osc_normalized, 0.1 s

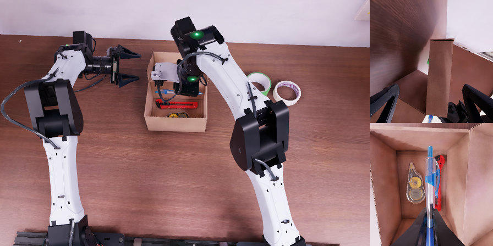R 438 24 134, 9 28 -96, 100 1 9, 9. L 560 182 85, 24 -92 -30, 45 -17 88, 79. Camera -4 -18 802, 45 3 -89, 5 -100 0

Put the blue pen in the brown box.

[-0.004, -0.003, 0.000, 0.000, 0.000, 0.000, 1.00, 0.000, 0.000, 0.000, 0.000, 0.000, 0.000, -0.71]
